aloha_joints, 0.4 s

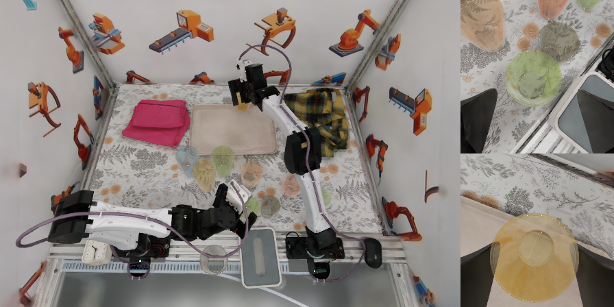R joints 23 142 130 -26 -1 -1, 603 -55 112, 73 32 -61, 40 -92 0, 84. L joints -87 74 42 -2 -31 -24, 96 -47 136, 56 -68 -49, -73 -68 11, 95. Camera -137 -6 946, 48 0 -88, 1 -100 0
[-1.516, 1.291, 0.741, -0.036, -0.549, -0.424, 1.00, 0.395, 2.470, 2.271, -0.446, -0.014, -0.013, 0.88]

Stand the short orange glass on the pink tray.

[-1.517, 1.294, 0.737, -0.029, -0.560, -0.428, 1.00, 0.394, 2.479, 2.277, -0.444, -0.005, -0.008, 0.45]
